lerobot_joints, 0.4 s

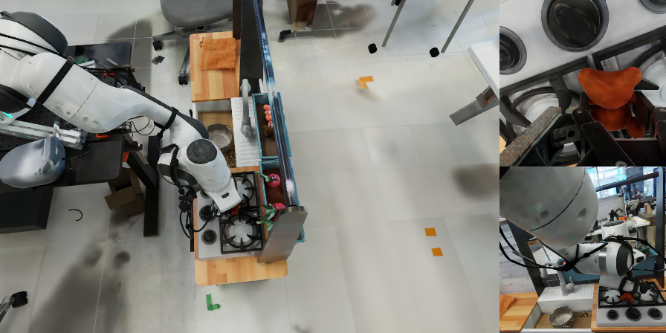R joints -36 77 11 -62 -19 148 2, 685 -356 154, 15 -7 -99, 35 94 -2, 49. Camera 717 -680 1100, 4 44 -90, 100 -7 1
{"j1.pos": -35.8, "j2.pos": 77.1, "j3.pos": 11.5, "j4.pos": -61.8, "j5.pos": -19.4, "j6.pos": 147.5, "j7.pos": 1.6, "grip.pos": 54}

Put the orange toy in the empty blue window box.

{"j1.pos": -35.9, "j2.pos": 77.8, "j3.pos": 11.7, "j4.pos": -60.4, "j5.pos": -19.8, "j6.pos": 147.2, "j7.pos": 0.0, "grip.pos": 0}
